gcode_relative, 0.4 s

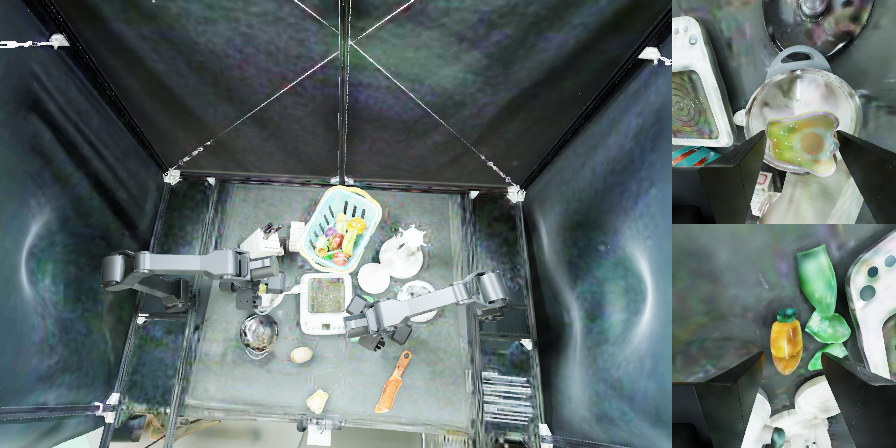R -42 -130 53, 18 5 -98, 47 87 13, 51. L 36 209 87, 2 -19 -98, 5 98 -19, 59. Camera -264 -28 1331, 38 2 -93, 3 -100 -1

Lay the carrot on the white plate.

T1 G91 G1 X2.1 Y0.6 Z-25.5
T2 G91 G1 X2.4 Y-4.0 Z-32.4 A0.0 B0.0 C0.0 S42.8
